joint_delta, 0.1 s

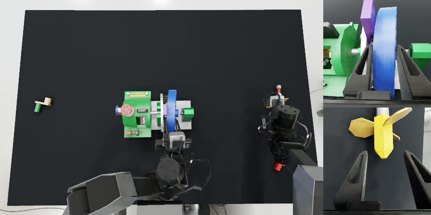R joints -6 90 -54 -9 -23 -18, 411 -432 69, 51 -47 -72, -4 -85 52, 44. L joints -70 119 -70 -67 73 20, 369 -25 166, 93 8 -37, 5 -99 -9, 27. Camera 325 3 853, 14 0 -99, 0 -100 0

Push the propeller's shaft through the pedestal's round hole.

R500500500500500500501 L493525473473519532473
